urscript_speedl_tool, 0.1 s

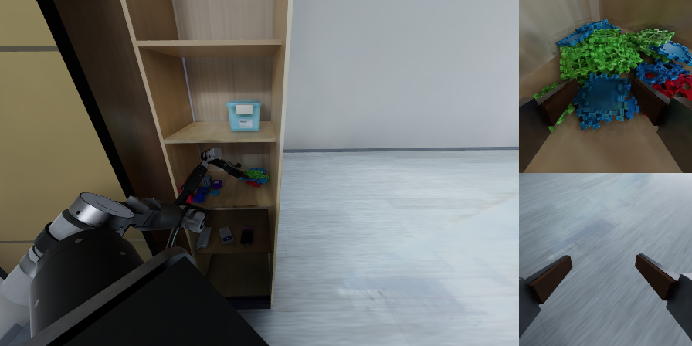R 778 795 118, 49 66 56, 76 0 -66, 74. L -103 557 995, 64 63 44, 56 0 -83, 59. Base. Head 40 29. Camera 584, 0 48 88, 100 1 0

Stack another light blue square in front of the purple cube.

speedl(in_tool([0.000, 0.000, 0.000, 0.00, 0.00, 0.00]), a=5) # right
rq_move(0) # right
speedl(in_tool([0.000, 0.000, 0.000, 0.00, 0.00, 0.00]), a=5) # left
rq_move(63) # left
set_base([0.000, 0.000, 0.00])
set_head([0.00, 0.00])
